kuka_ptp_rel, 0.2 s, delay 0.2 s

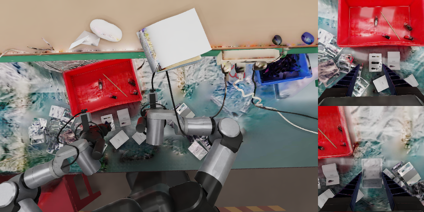R joints -40 -57 41 -128 -46 97 -8, 341 -221 78, 32 -10 -94, -29 -96 0, 60. L joints -70 46 -67 -121 46 88 8, 382 65 108, 46 -6 -89, -14 -99 -1, 73. Camera 279 -217 1071, 7 -3 -100, -39 -92 0

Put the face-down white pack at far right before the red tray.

R: PTP_REL {A1 -3.59, A2 1.78, A3 3.67, A4 1.30, A5 -0.23, A6 -0.20, A7 1.05}
R: GRIP(19.6)
L: PTP_REL {A1 0.63, A2 2.20, A3 0.16, A4 -1.71, A5 -0.35, A6 -0.86, A7 0.06}
L: GRIP(73.3)
